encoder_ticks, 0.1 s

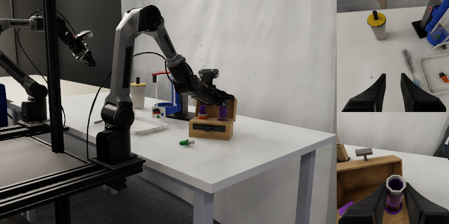R joints -14 102 -39 -22 -37 9, 448 -302 131, 92 11 -37, 14 -99 6, 28. L joints -7 48 -46 -1 49 2, 245 278 248, 67 -4 -74, -9 -100 -3, 25. Camera -523 -1103 349, 65 73 -20, 75 -66 0
1894,3204,1605,1797,1622,2150,28,1966,2599,1527,2031,2610,2066,25

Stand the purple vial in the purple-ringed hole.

1891,3230,1615,1804,1583,2143,0,1966,2599,1527,2031,2610,2066,26
